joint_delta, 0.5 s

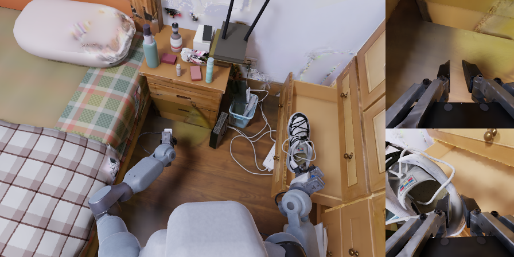R joints -95 66 54 137 76 -23 63, 357 -495 426, 64 -53 -56, -75 -60 -28, 20. L joints 23 -65 37 -65 -76 19 -36, 659 132 150, 67 -3 -74, -4 -100 0, 20. Camera 27 38 1448, 47 -3 -88, -5 -100 1

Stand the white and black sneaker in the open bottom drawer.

R495502510502503494498480 L500500500500500500500501
